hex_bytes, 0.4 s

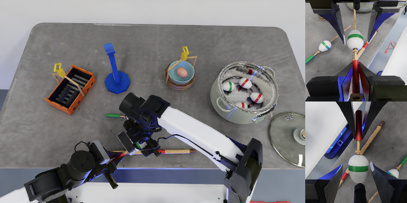R -36 714 198, -22 96 -17, -59 1 81, 57. L -96 721 157, 64 61 47, 59 0 -81, 13. Camera 852, 2 89 45, 100 -2 0

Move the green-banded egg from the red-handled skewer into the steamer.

8087EA80A81781C80558F800800800800800800FFF
